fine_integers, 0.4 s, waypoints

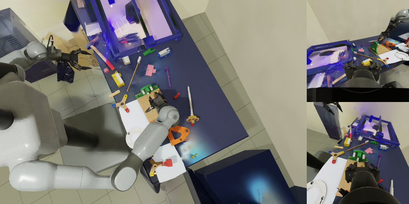R 586 28 132, -6 63 -78, 95 28 16, 36. L 305 338 209, 80 -20 -56, -26 -96 -4, 89. Camera 461 -308 1344, 9 23 -97, 93 -36 0
58624,2755,13188,-15021,-21326,-7050,3558,30457,33842,20890,26727,-3894,14249,8940

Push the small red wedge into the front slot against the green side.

61410,1557,11196,-12267,-26319,-7004,3375,30457,33842,20890,26727,-3894,14249,8940
